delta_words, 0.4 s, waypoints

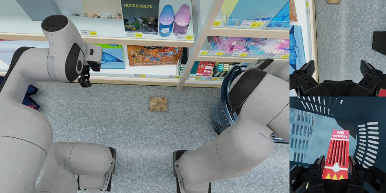R 566 940 309, -9 99 -14, -99 -11 -10, 44. L -228 724 363, 2 100 3, -3 3 -100, 85. Camera 1114, 1 94 34, 100 -1 0

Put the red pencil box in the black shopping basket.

R right 16 down 59 near 14 cw 3 tipleft 1 close 40
